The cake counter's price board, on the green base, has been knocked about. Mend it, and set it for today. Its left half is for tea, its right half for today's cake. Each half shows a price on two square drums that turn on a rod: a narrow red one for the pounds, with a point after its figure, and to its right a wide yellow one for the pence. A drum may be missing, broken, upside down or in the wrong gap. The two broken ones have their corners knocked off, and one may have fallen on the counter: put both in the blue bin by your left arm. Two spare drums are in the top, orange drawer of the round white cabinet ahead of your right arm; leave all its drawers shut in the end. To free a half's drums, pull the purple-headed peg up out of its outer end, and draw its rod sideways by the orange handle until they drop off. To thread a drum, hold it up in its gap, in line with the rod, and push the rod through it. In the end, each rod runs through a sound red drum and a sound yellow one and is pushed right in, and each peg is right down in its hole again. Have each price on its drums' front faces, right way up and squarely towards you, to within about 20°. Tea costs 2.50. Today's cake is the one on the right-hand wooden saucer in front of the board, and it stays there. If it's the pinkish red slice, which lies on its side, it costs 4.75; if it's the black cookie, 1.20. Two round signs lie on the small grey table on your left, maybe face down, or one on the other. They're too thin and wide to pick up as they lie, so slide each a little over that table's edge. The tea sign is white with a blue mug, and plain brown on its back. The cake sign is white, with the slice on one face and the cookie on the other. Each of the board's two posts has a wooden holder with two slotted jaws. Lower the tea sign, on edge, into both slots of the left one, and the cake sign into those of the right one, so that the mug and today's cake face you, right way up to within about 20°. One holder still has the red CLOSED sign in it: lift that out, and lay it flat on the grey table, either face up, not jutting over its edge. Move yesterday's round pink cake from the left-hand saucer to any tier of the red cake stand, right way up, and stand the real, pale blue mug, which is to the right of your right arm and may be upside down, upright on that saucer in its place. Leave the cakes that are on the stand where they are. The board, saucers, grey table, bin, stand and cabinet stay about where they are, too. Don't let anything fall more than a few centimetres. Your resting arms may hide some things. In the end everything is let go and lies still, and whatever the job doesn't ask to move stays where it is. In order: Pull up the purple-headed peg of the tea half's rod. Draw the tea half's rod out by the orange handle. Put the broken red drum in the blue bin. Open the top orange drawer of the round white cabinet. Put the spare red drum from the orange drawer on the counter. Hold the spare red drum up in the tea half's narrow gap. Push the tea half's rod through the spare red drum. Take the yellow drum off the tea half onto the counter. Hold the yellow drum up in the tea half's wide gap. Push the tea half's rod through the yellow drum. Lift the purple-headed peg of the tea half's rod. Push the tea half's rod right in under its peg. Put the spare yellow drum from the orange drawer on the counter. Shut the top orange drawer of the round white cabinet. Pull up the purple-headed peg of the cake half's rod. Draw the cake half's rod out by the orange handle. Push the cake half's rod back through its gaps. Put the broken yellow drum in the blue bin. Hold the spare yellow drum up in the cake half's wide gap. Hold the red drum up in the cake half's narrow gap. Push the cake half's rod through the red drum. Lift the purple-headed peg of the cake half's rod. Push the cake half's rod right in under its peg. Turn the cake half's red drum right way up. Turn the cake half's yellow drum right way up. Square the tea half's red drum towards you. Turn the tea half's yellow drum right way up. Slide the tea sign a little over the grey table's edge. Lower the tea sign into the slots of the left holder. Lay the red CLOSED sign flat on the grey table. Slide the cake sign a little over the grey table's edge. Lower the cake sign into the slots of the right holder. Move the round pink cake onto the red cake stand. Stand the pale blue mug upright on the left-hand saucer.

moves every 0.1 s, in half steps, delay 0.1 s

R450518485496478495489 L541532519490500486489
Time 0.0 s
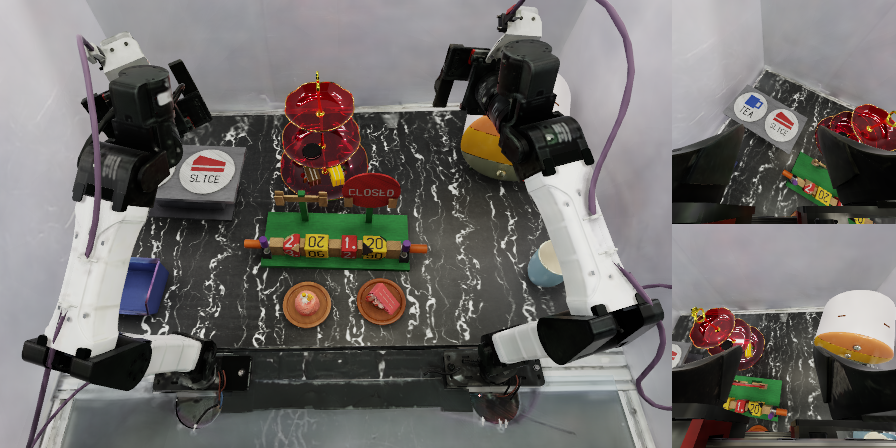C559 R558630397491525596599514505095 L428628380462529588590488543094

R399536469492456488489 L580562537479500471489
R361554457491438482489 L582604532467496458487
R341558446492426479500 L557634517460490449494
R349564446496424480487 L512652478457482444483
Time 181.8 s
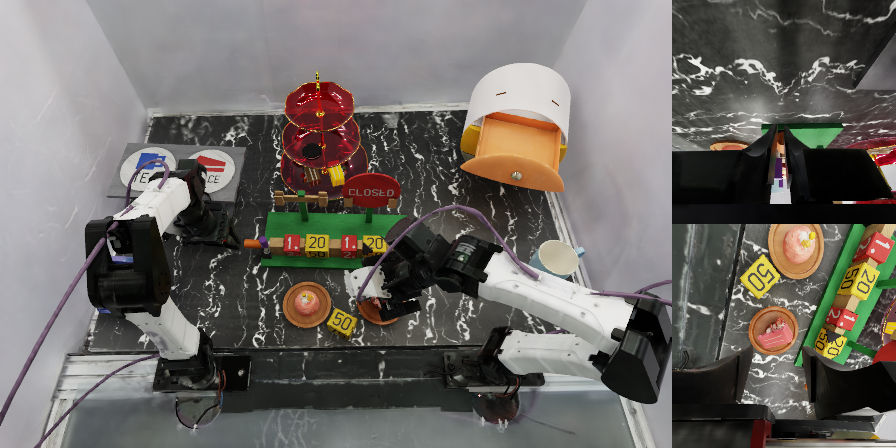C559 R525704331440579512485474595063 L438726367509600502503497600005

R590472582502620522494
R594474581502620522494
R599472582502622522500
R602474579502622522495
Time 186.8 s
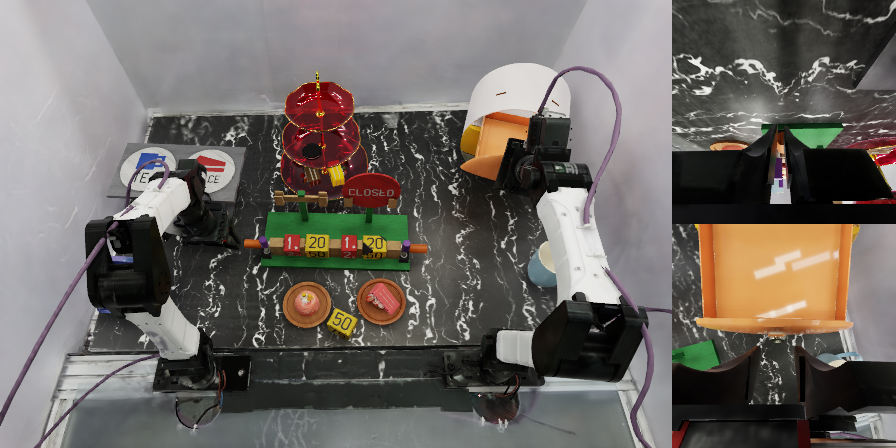C559 R595684381522571566595499469045 L438726367509600502503497600005

R516500556
R518496563
R521496571
R522496577506498498500
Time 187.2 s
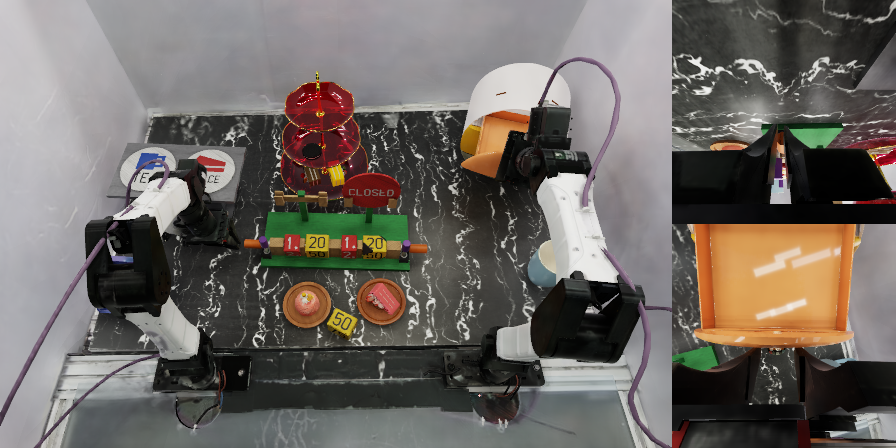C559 R597685387522573565595499469045 L438726367509600502503497600005

R523498581506498498500
R523498581506498498500
R523498581505498496500
R522498577507498496500
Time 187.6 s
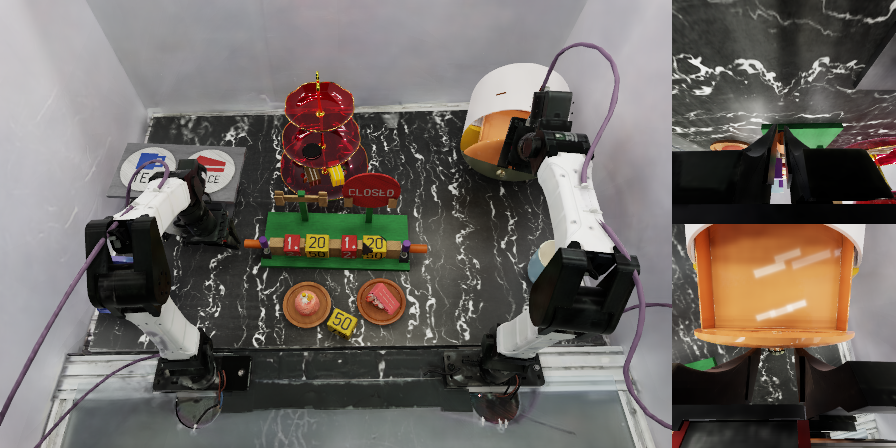C559 R600685396522573565595499469045 L438726367509600502503497600005

R518498561508500498500
R516498556506500498500
R515496552
R515496552
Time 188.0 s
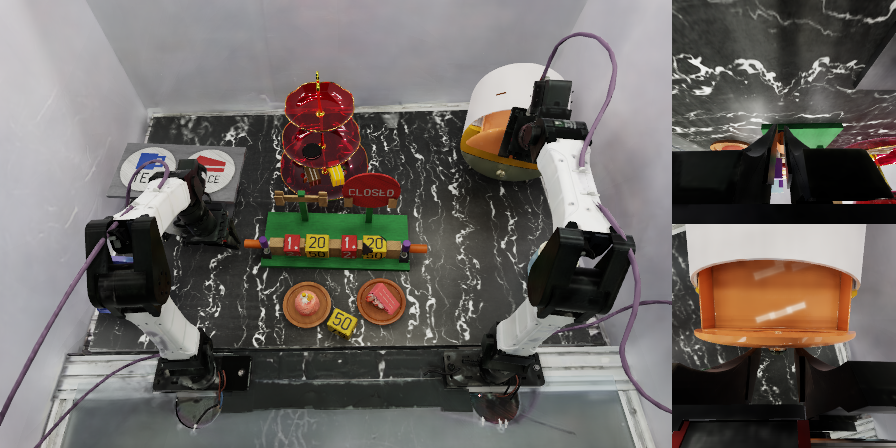C559 R602685403522572566595499469045 L438726367509600502503497600005

R515502544
R513504538
R512504534
R512504534
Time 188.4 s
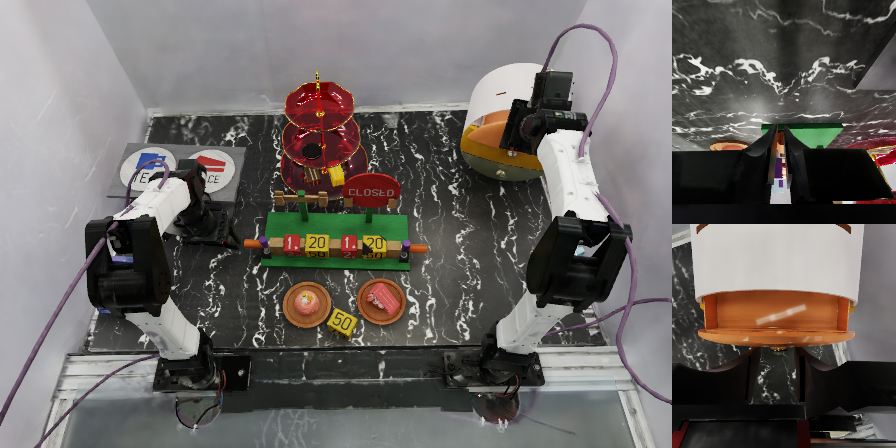C559 R603684407522571566595499469045 L438726367509600502503497600005

R511506532
R511506530
R512506526
R508506521
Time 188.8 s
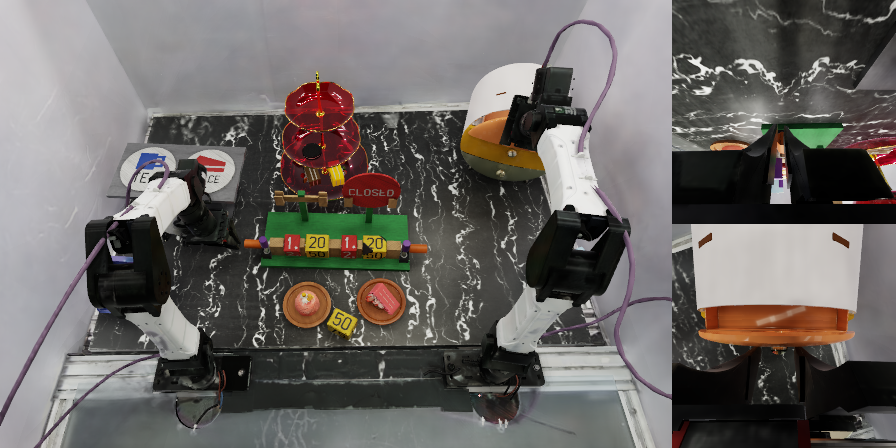C559 R604684409523571567595499468045 L438726367509600502503497600005

R507506519
R507508517
R507506517
R506508515
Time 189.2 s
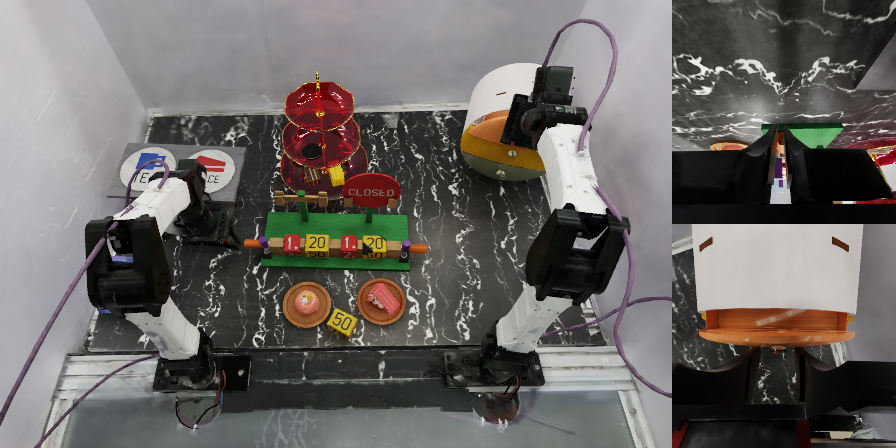C559 R604684410523571567595499469045 L438726367509600502503497600005

R506508513
R505506509
R504500507
R502496506
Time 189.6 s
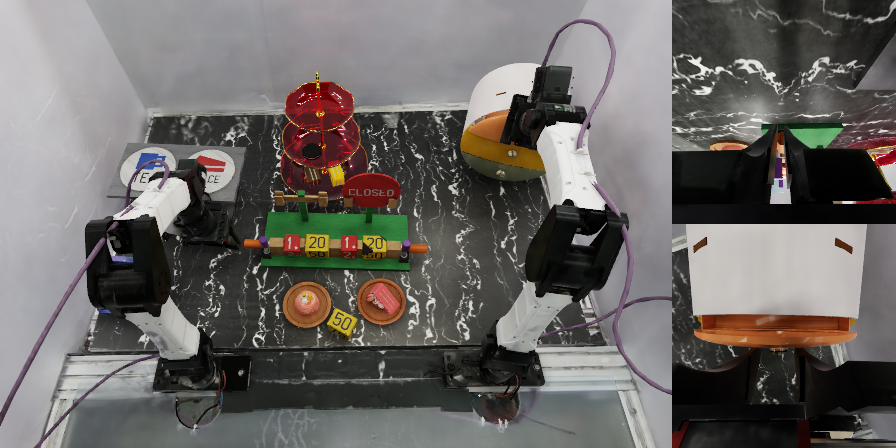C559 R604686411522572566595499469045 L438726367509600502503497600005

R502494506
R499494504
R501496504
R501496502
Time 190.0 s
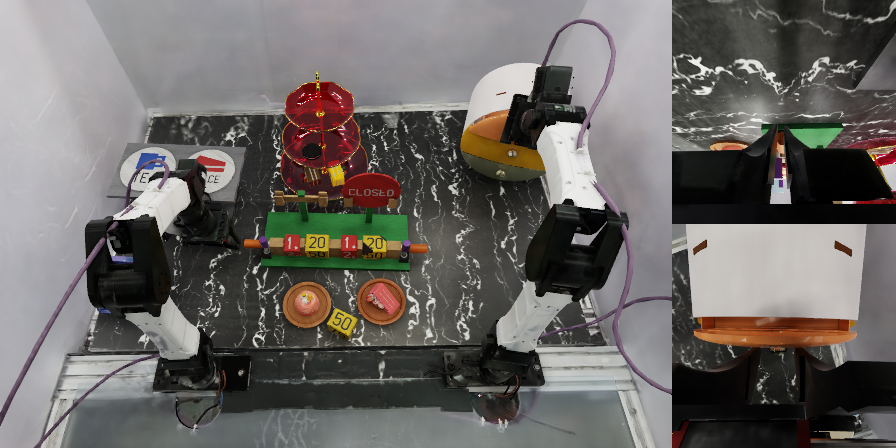C559 R605685411522571566595499469045 L438726367509600502503497600005

hold
hold
R501498502
R501498504
R502498506
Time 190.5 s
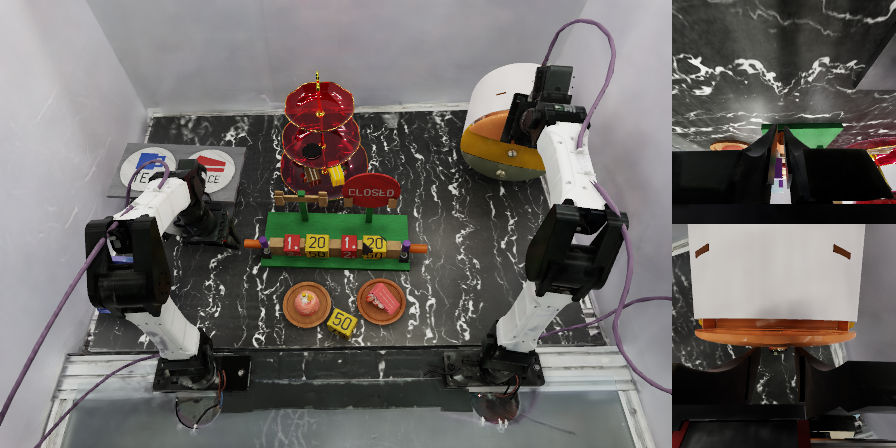C559 R605685412523571567595499469045 L438726367509600502503497600005

R502502508
R502506506
R502508506
R502508506
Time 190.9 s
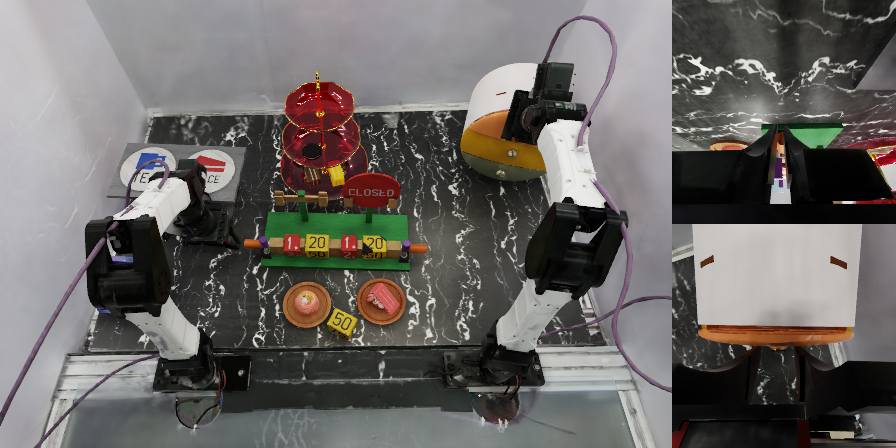C559 R605684413523570568595499469045 L438726367509600502503497600005

R502508506
R501508504
R501508504
R501508504
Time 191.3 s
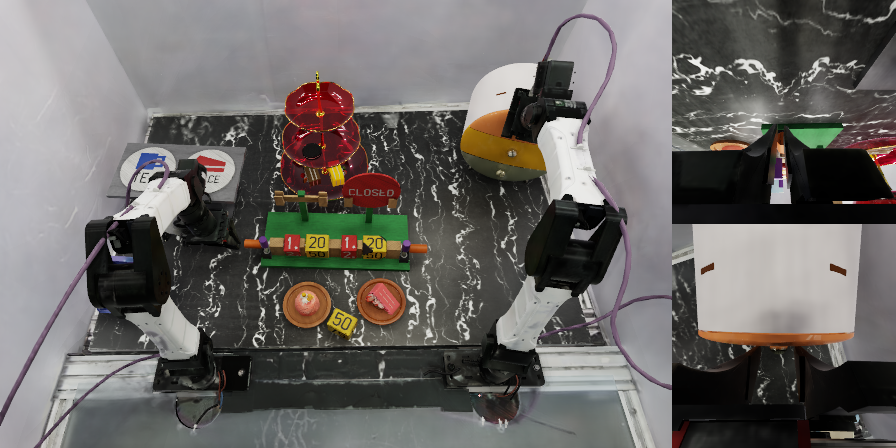C559 R606684415523570568595499469045 L438726367509600502503497600005

R501508504
R500500500500500500500
hold
hold
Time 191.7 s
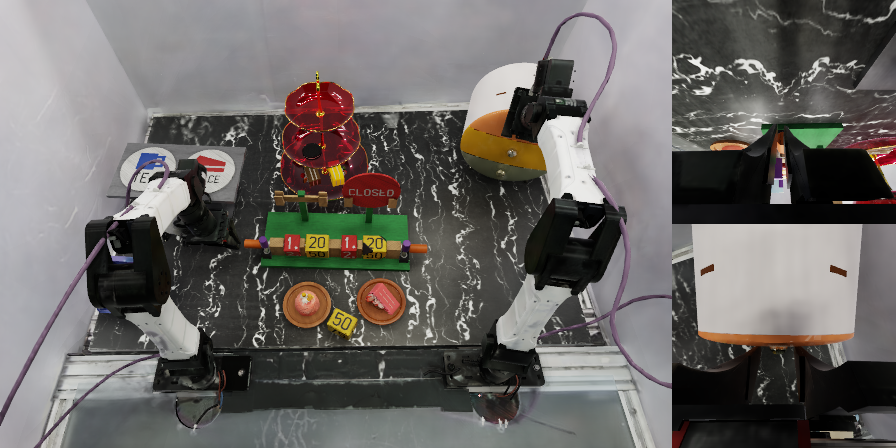C559 R606684415523570567595499469045 L438726367509600502503497600005

hold
R488494472499502502500 L503450480515520500507
R476488445497502505500 L505400459529542500507
R447474432490516522500 L507354440542560500511
R419460423481528541500 L507330425549572503506
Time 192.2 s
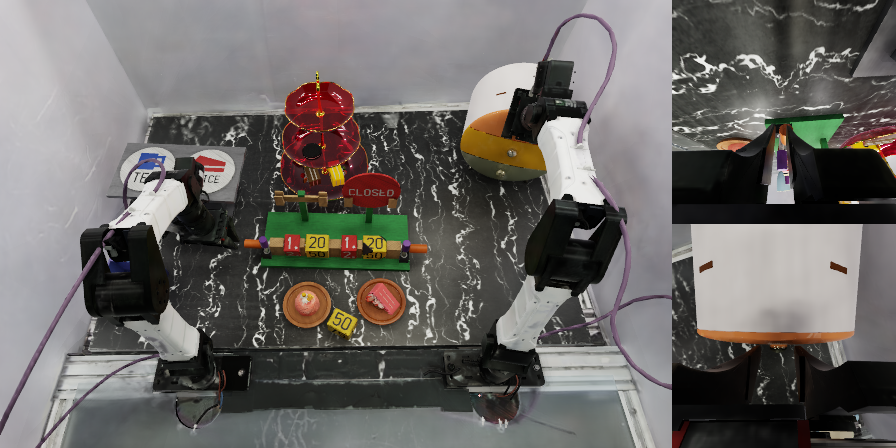C559 R605684412523571567595500468045 L438716365509599513515486598013

R393446431472546560500 L513338417547578503505
R375450434463556575500 L519348422545584504500
R368492426447566584500 L538368431547590503506
R366536410432570588500 L554384436551596502505
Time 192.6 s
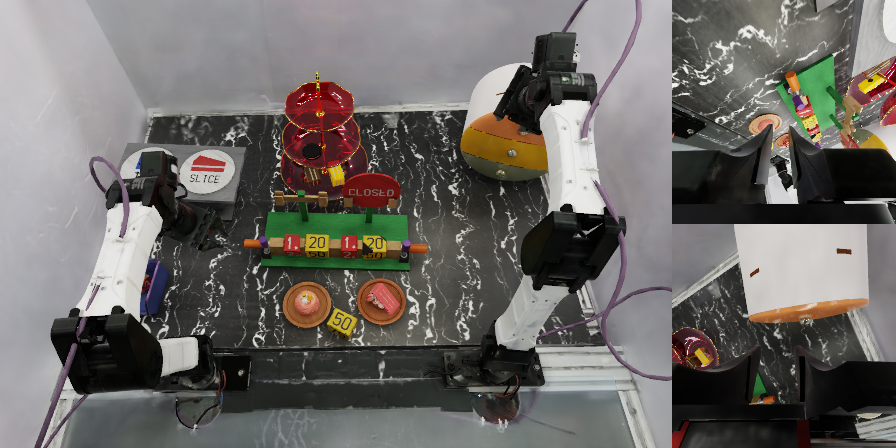C559 R591667411514575564583526451045 L440691354515593533547464580019

R368576382421576581500 L590418445555600503510
R371588365421582573500 L620442455559604502507
R379604348423586558500 L651468469563604502507
R386610344424590547500 L661490487568600499500
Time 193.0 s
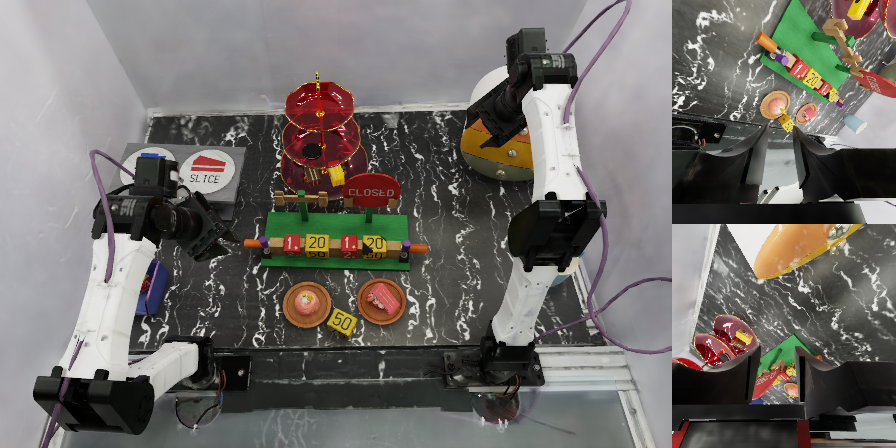C559 R572679400500594535551530419045 L455681344533584543578450538029

R398604348435588535500 L667504510570594498506
R408596362445584526500 L667504531576588495500
R422606381456572519500 L668504555581586491509
R431618399465560514500 L670508569584586488506
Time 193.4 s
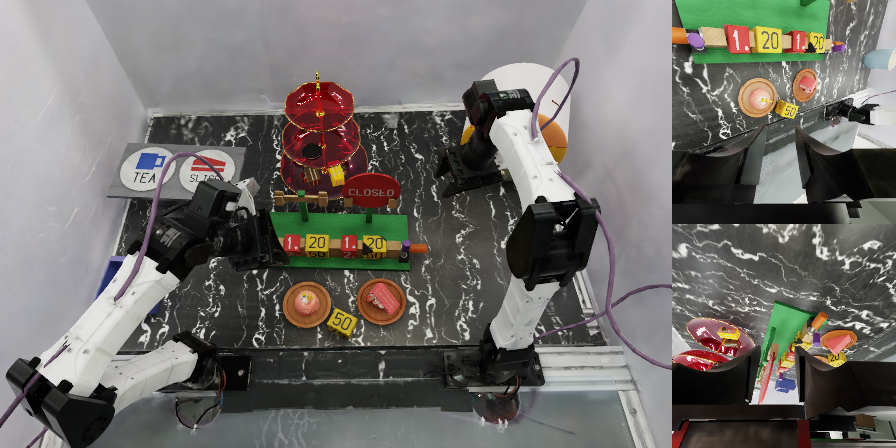C559 R558697380494600507515508401045 L480687339555574539583447482036

R439610399476542509500 L672514583586588488505
R442596392485528506500 L675512585587594483500
R460550420495518504500 L680508581588600481500
R477516448499514502500 L682506574587604477500
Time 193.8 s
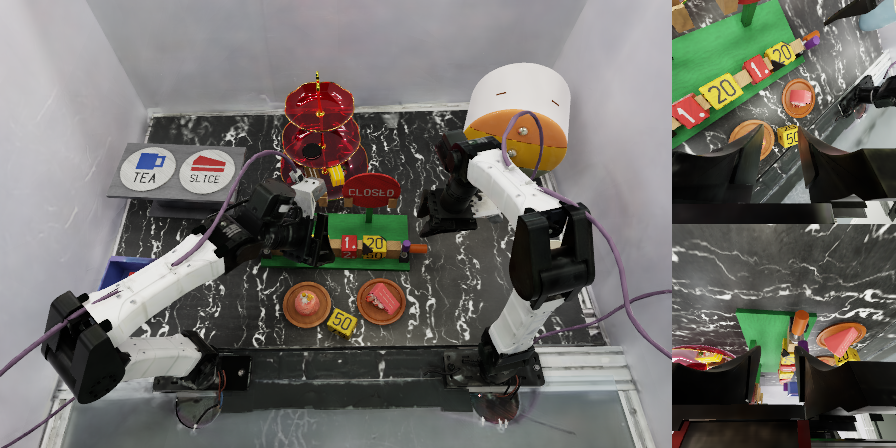C559 R549715367491600500502500400045 L501699349569565531566459437041

R496498472496512501500 L678500569586604475500
R504504472491508498500 L680484567585602471500
R509508458484506496500 L663478559578594469500
R509508454482504497500 L644484546571584471500
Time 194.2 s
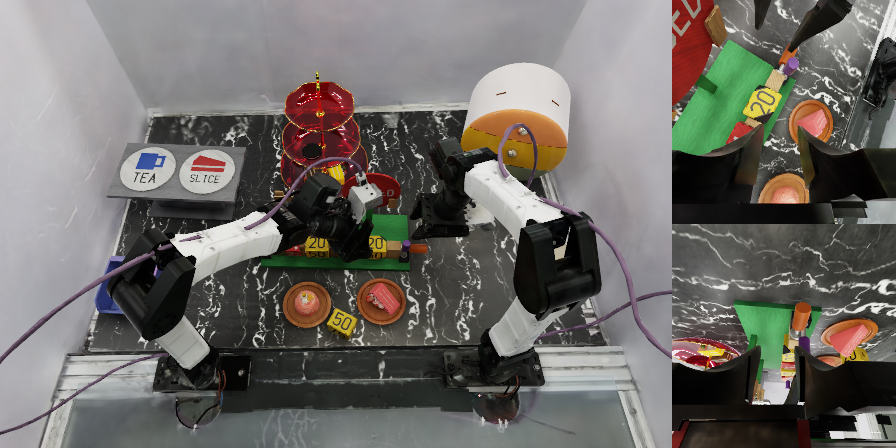C559 R547714369489599506498506400045 L523709358581558513530479407041

R508506456484504496500 L601498527555562476500
R508502464487502498500 L566512512539542478500
R505500474491502496500 L542498502527528480500
R503502482493500498500 L534480501522520481500
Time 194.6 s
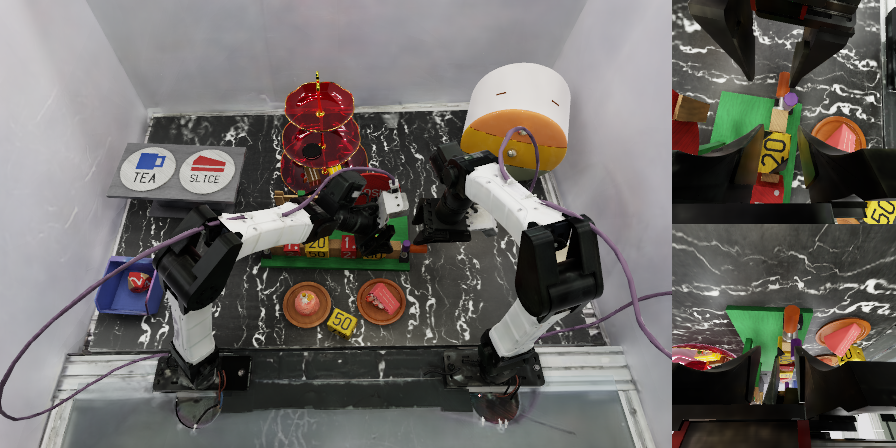C559 R548714365490599502496501400044 L533715362585553504508494401041

R502502491 L526478497516516483500
R501502496 L522480496513512486500
L521482494509512487500
L519484493507510490500
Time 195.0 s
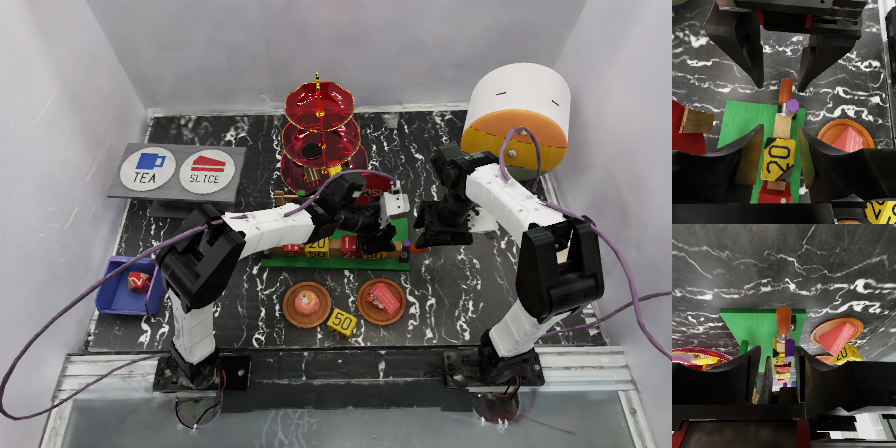C559 R548714364491600500496499400044 L534714363586551504506497400041

L517488493507508490500
L513492494504506493500
L507496496503504495500
hold
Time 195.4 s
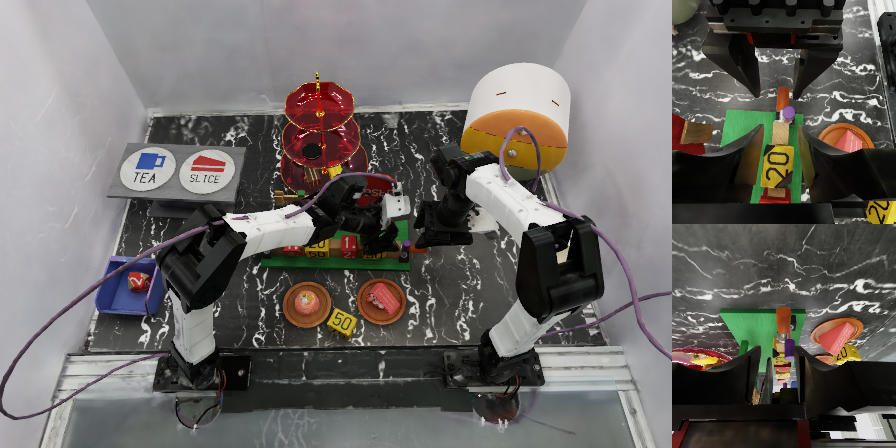C559 R548714364491600499496499400044 L536712362589547501501500400041

hold
L499504502
L496504501
L496504501
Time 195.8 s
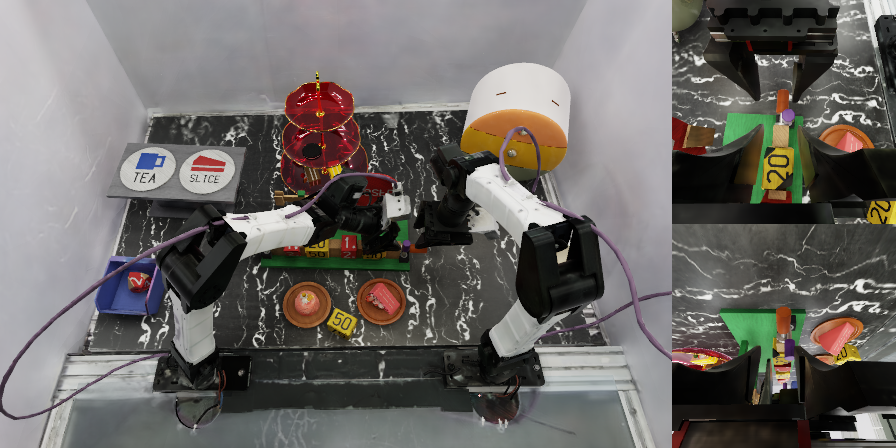C559 R548714364491600500496499400044 L536712362589546501501501400041

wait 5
R496520499 L509510495499500502493
R494536495 L517516493497502503493
R495546491 L521520494497504505495
R496544495 L526516495
R498536501 L527504500500504500500
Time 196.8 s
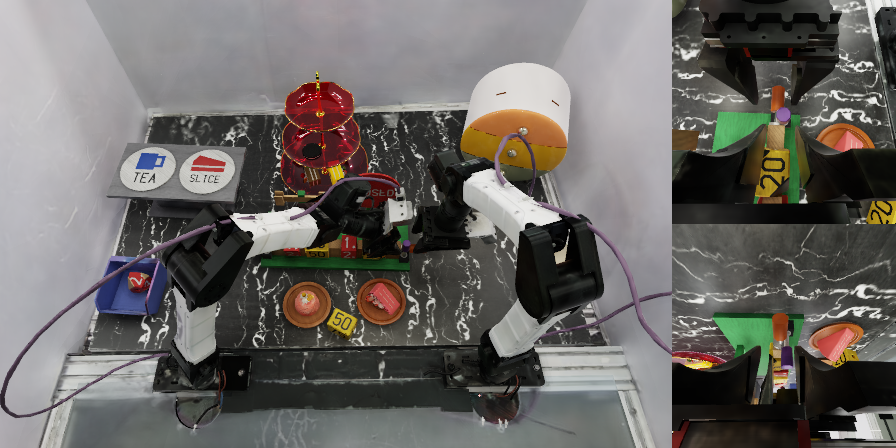C559 R547719362491600499497499400044 L537718359587549498499498400034

R499532502 L528494502
R498530501 L526496503
R498526501 L521498502500502500500
R498526499 L518496503
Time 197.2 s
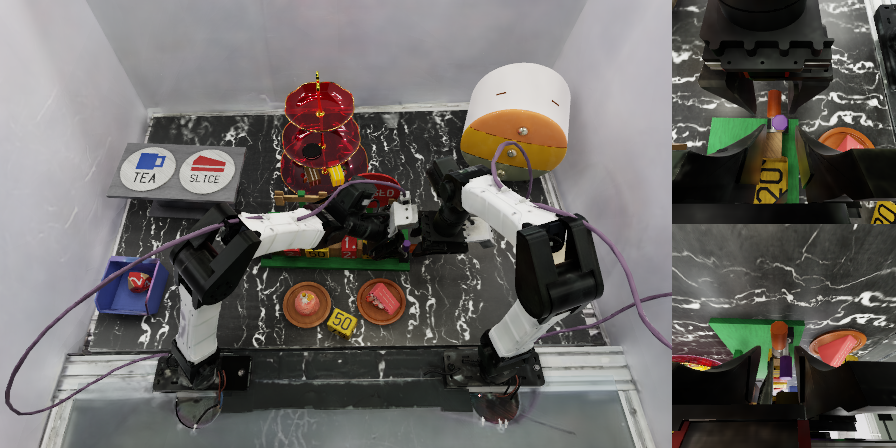C559 R547722362490600501498500400044 L540718359588548497497498400034

R499530498 L512494507
R501532498 L510492505
R503526497496504499500 L507492504
R502520499496504499500 L507490504
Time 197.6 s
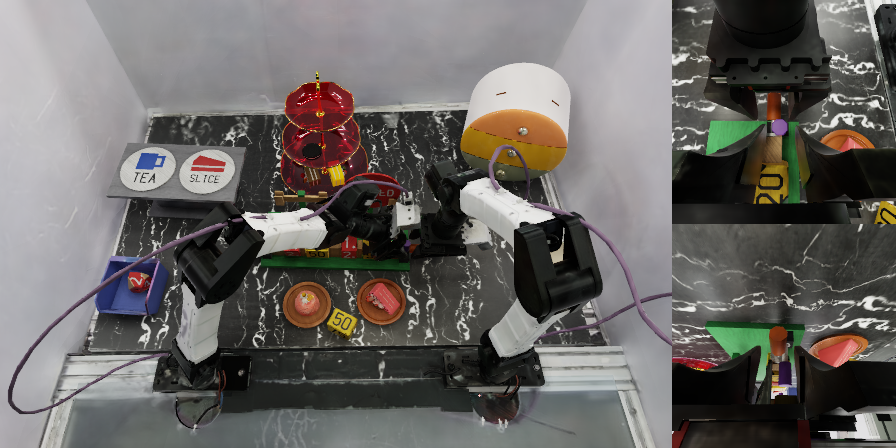C559 R547724362490600501498501400044 L541719359587548496497498400034

R502514499 L505490503
R503514497496504499500 L503492503
R503514497496504499500 L502496501
R503512495496504499500
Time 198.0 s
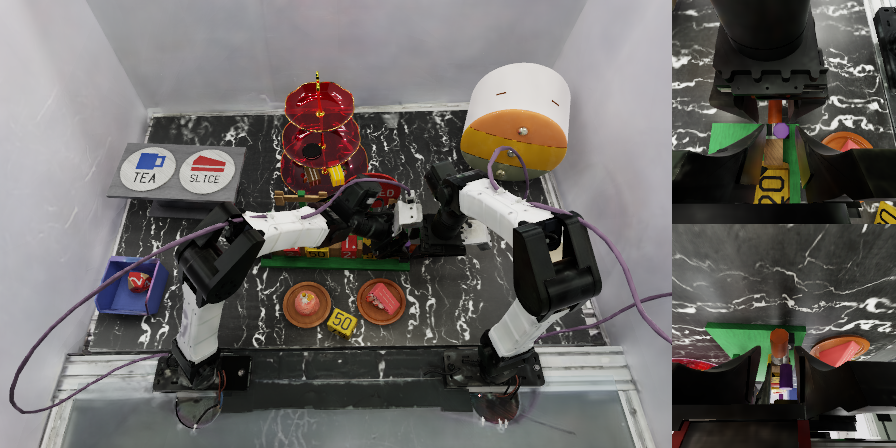C559 R547725362490600501498501400044 L541718359587548496497498400034

R503512495496504499500
R503508497
R502504499
hold
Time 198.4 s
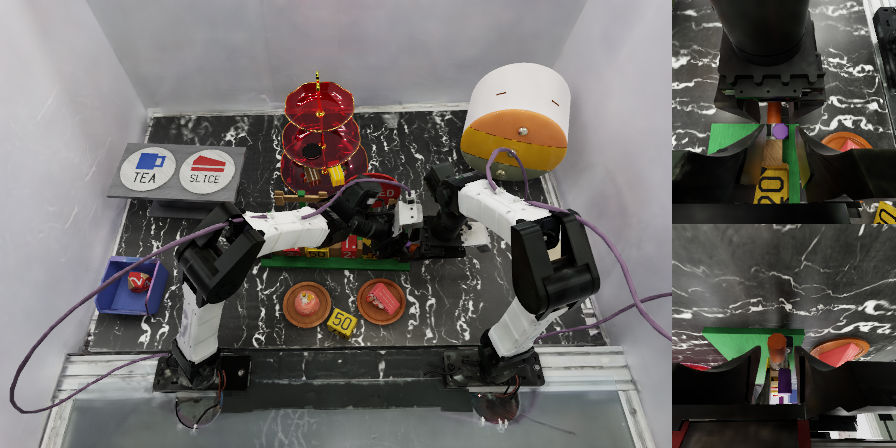C559 R547726362491600500497499400044 L542718359587548496496498400034

L499498504
hold
hold
R500500500500500500492 L499498502502498499492
R499500498500500500492 L501498502502498499492
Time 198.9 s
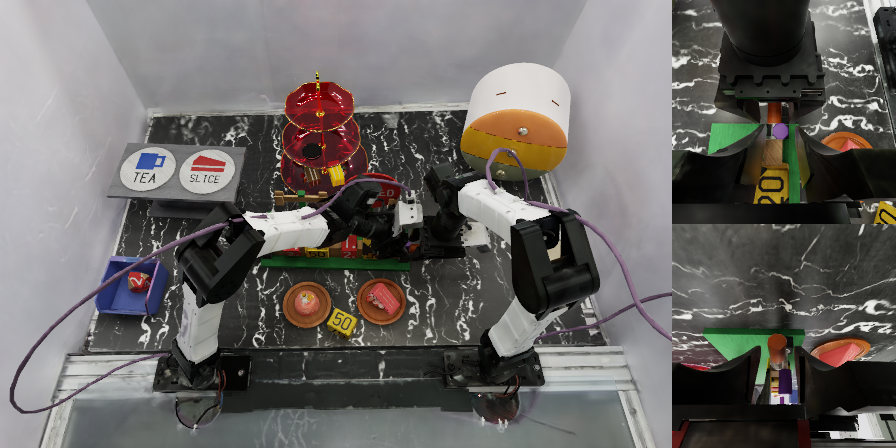C559 R547726362491600500497499400042 L542718359587549496497498400032

R500500500500500500484 L501498502500500500484
R500500500500500500484 L500498500500500500484
R500498500500500500484 L500498500500500500485
R500498500500500500485 L499498498500500500489
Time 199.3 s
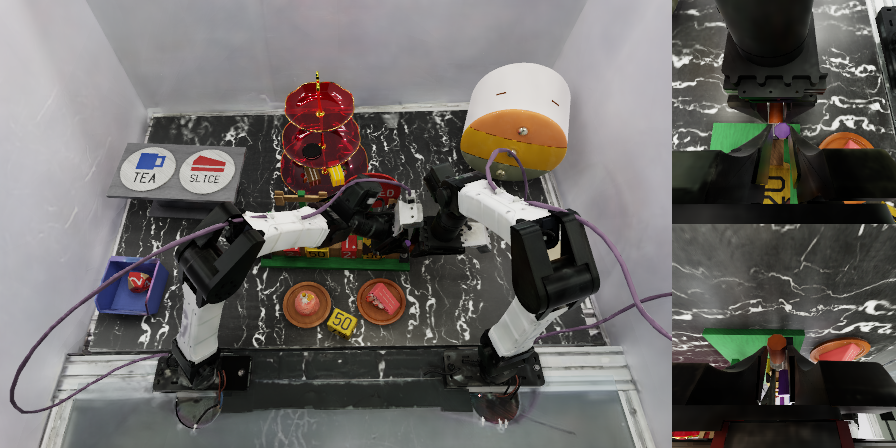C559 R547726362491600500496500400021 L542718360587549497497499400016

R500498500500500500487 L499500498500500500493
R500498500500500500488 L499500498500500500493
R500498500500498500492 L499500498500500500493
R500498500500498500492
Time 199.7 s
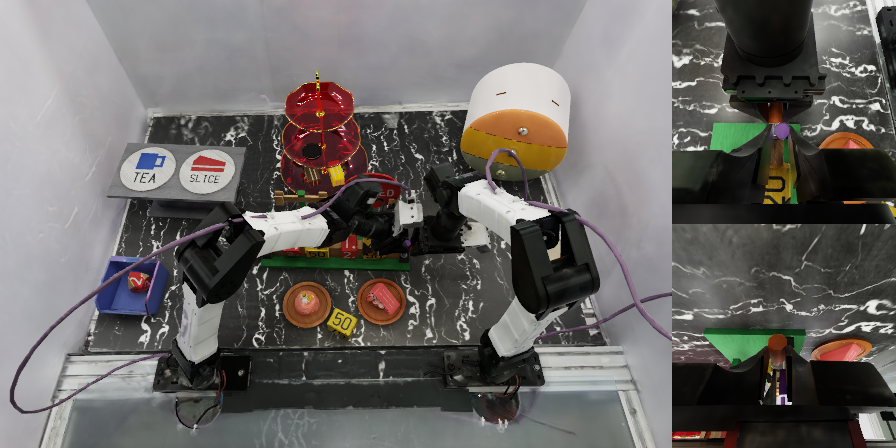C559 R547726362491600500496500400020 L542718360587549497497499400016

R500498500500500500492
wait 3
L499494498
L498488499501500498490
L498482499
L498476499503500495490
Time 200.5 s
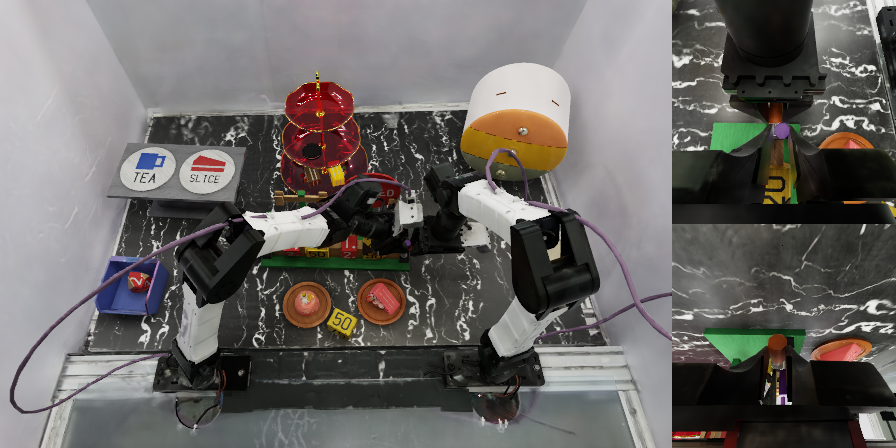C559 R547726362491600500496500400020 L542718360587549497497499400016

L497472497503502495490
L497466497505502494490
L496460495506502492490
L494454495506502492490
L494454493506502492490
L494458493506502492490
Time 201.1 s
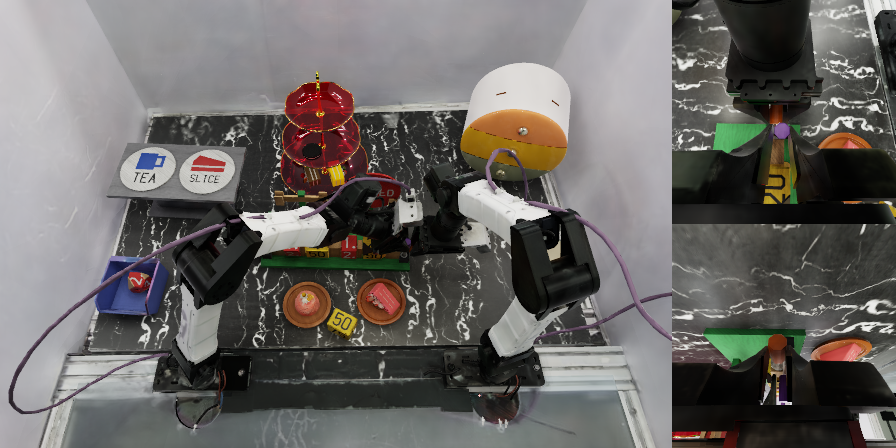C559 R547726362491600500496500400020 L542715360588548498497500400016

L494460493506502492490
L493460492506502492490
L493462492506502492490
L493464492504502493490
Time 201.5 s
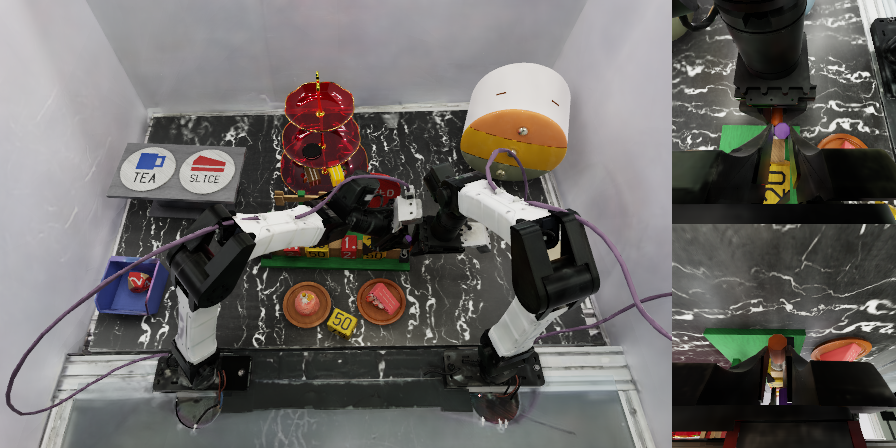C559 R547726362491600500496500400020 L541711360589546499497502400016

L493464492504502493490
L493466492504502493490
L493470492505502494490
L493476492503502495490
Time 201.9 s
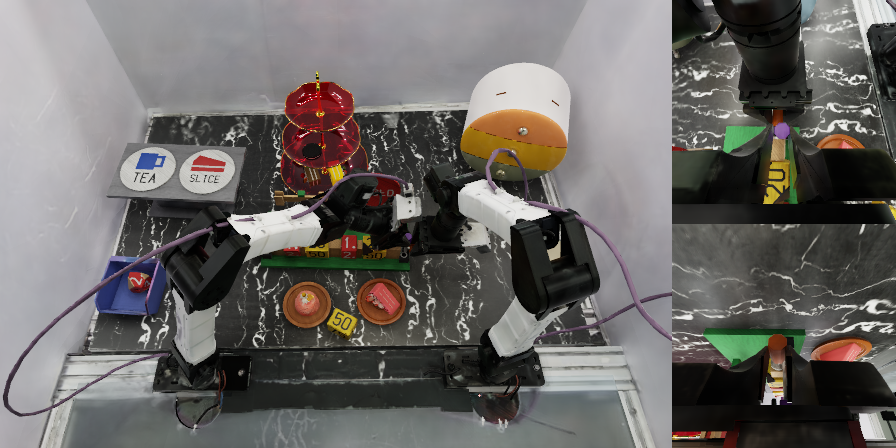C559 R547726362491600500496500400020 L541708359590544499498503400016

L495480491
R506500500 L495484491
R513500500 L495486491
R516500499 L495486491
R520500498 L494486493
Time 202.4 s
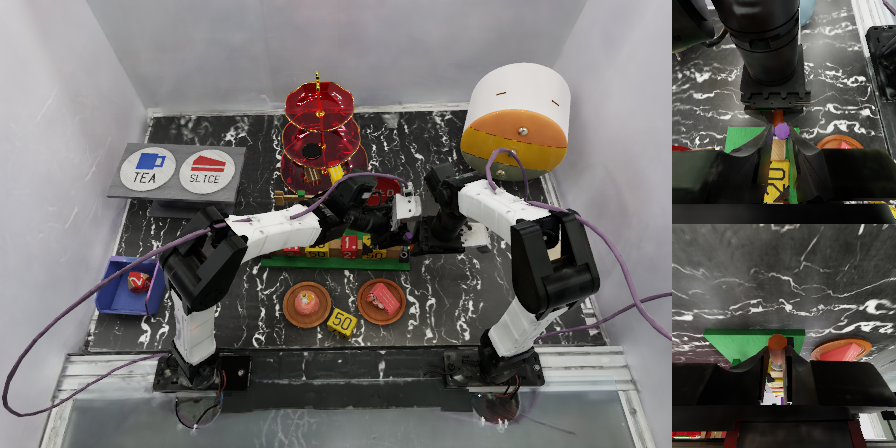C559 R548726362491600499495499400020 L541708359590544499497504400016

R522500498 L496486493
R522500498 L499488496
R524500497 L499494498
R524500497
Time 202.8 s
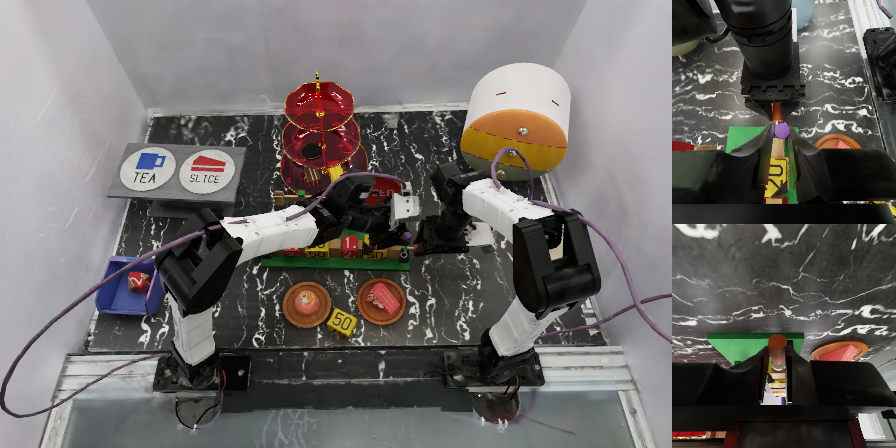C559 R550726362490600498495498400020 L541706359590543500497505400016

R526502497
R526502497
R526500497
R526500497
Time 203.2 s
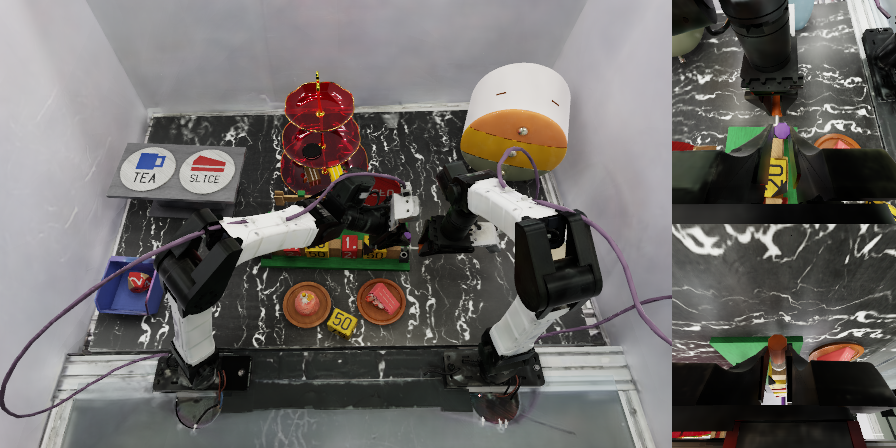C559 R553727362490599498495497400020 L541706358590543499497504400016

R520500496 L502506501
R514500498 L502514501499500502490
R508500498 L503520503
R508500498 L503526503
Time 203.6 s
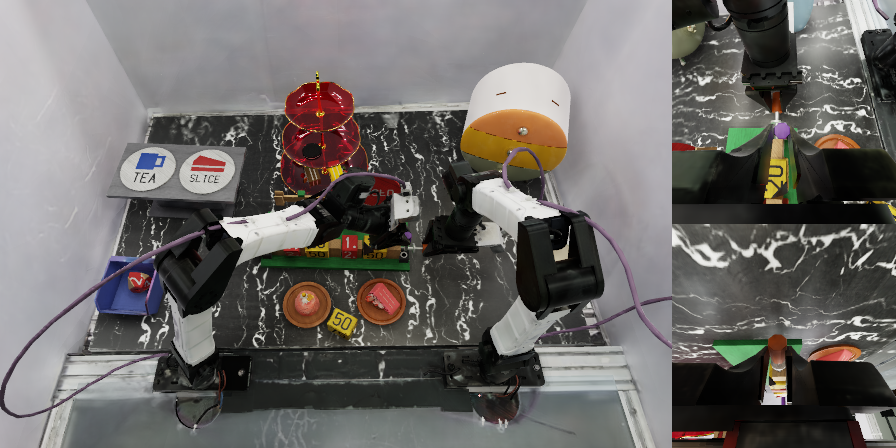C559 R554727362490599498496497400020 L541705358591542499497505400016

R508500498 L504530505497500505490
R508500498 L502536506495500506490
R506500498 L502542506494500508490
L502548506492500509490
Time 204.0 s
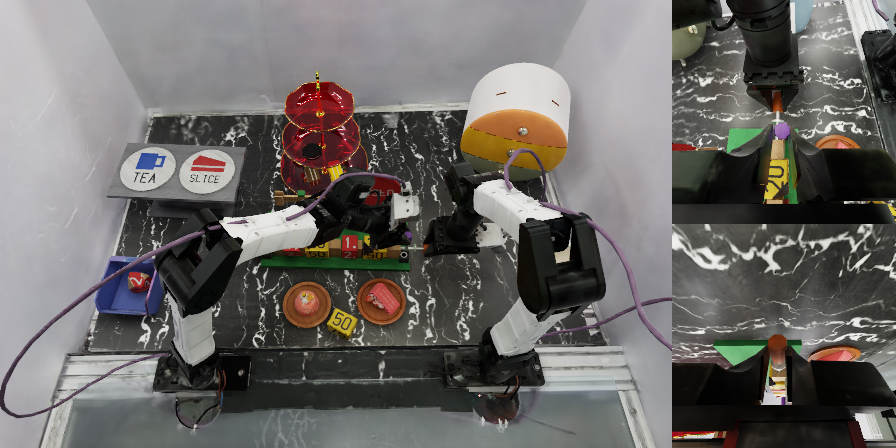C559 R555726361490600499495499400020 L541705358591542499496505400016

L502548506495500510490
L502540506494500508490
L503532503496500507490
L503528503497500505490
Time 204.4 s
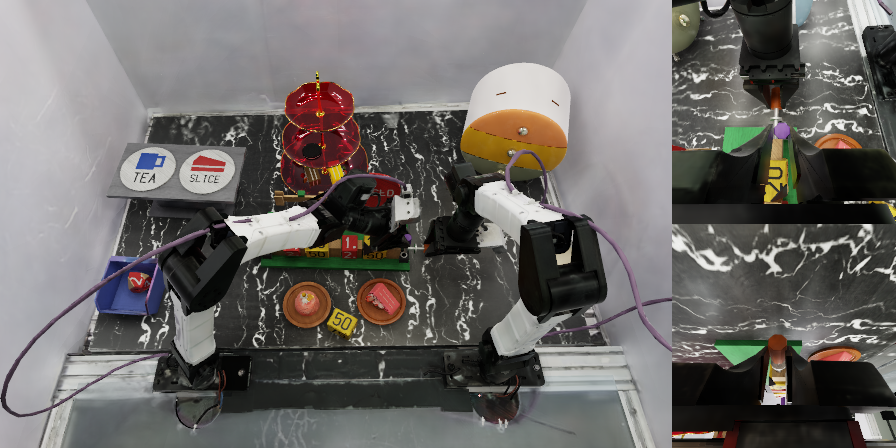C559 R555726361490600500496500400020 L541708358590543498496503400016

L503528503497500505490
L502528506497500505490
L501526504497500505490
L503514503
